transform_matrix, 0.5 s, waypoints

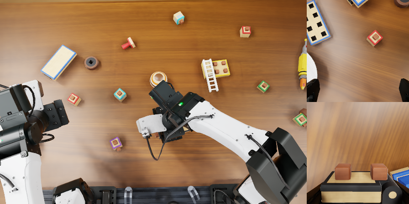R 214 1 61, -3 27 -96, 96 27 5, 64. L 235 329 196, 49 14 -86, 28 -96 0, 85. Camera 33 30 903, 31 0 -95, -2 -100 0
right matrix: -0.270 0.962 -0.029 0.214 0.925 0.268 0.270 0.001 0.268 0.047 -0.962 0.061; gripper: 0.064
left matrix: 0.829 0.276 0.486 0.235 0.238 -0.961 0.140 0.329 0.506 -0.001 -0.863 0.196; gripper: 0.085

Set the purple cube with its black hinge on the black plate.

right matrix: -0.273 0.960 -0.067 0.203 0.927 0.281 0.248 -0.006 0.257 0.006 -0.966 0.036; gripper: 0.052
left matrix: 0.830 0.276 0.484 0.235 0.238 -0.961 0.140 0.329 0.504 0.000 -0.864 0.196; gripper: 0.086
